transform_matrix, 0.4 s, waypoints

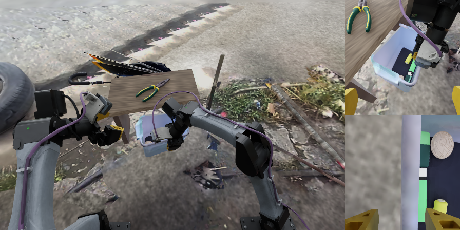R 326 64 98, -4 42 -91, 94 32 10, 38. L 273 237 335, 54 -65 -54, -76 -65 1, 84. Camera -99 51 817, 63 -2 -77, -4 -100 0
right matrix: -0.331 0.943 -0.042 0.326 0.851 0.317 0.418 0.064 0.407 0.103 -0.907 0.098; gripper: 0.038
left matrix: 0.354 -0.763 0.541 0.273 -0.405 -0.647 -0.646 0.237 0.843 0.010 -0.538 0.335; gripper: 0.084

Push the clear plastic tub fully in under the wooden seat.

right matrix: -0.320 0.947 -0.036 0.326 0.858 0.306 0.412 0.063 0.401 0.101 -0.910 0.107; gripper: 0.040
left matrix: 0.354 -0.763 0.540 0.273 -0.405 -0.646 -0.647 0.237 0.843 0.011 -0.538 0.335; gripper: 0.085
